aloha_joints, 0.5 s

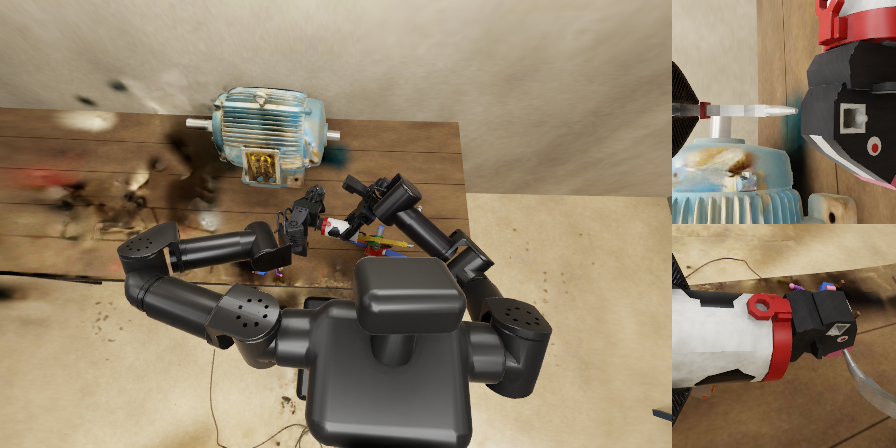R joints -38 -10 53 -93 9 77 78, 326 85 166, -35 53 -77, 85 -16 -50, 64. L joints -66 74 -103 -136 -97 4 -53, 438 180 268, 82 -17 -54, 17 98 -5, 8. Camera 50 92 1179, 29 2 -96, 8 -100 0
[-1.159, 1.298, -1.805, -2.378, -1.697, 0.071, -0.922, 0.08, -0.666, -0.170, 0.920, -1.626, 0.158, 1.341, 1.370, 0.62]

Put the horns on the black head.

[-1.147, 1.315, -1.813, -2.396, -1.712, 0.078, -0.926, 0.00, -0.666, -0.170, 0.920, -1.626, 0.158, 1.341, 1.370, 0.23]
